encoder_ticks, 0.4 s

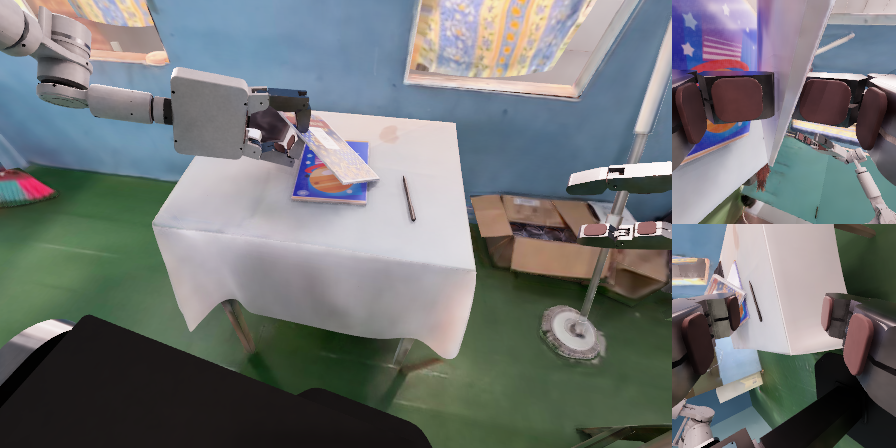R joints 37 87 -110 -70 73 -79 148, 548 -260 99, 22 79 -57, -15 -55 -82, 101. L joints -54 76 -74 102 -85 70 45, 609 244 103, 49 -82 -30, 17 -25 95, 0. Torso joints 0. Base. Head 19 50. Camera 59 19 503, 61 21 -76, 32 -95 0
2466,3036,793,1255,2875,1145,3737,101,1433,2912,1208,3207,1078,2840,2560,0,0,0,0,2048,2259,2614

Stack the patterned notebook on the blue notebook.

2466,3036,793,1255,2875,1145,3737,101,1424,2989,1227,3200,1081,2821,2503,0,0,0,0,2048,2258,2614
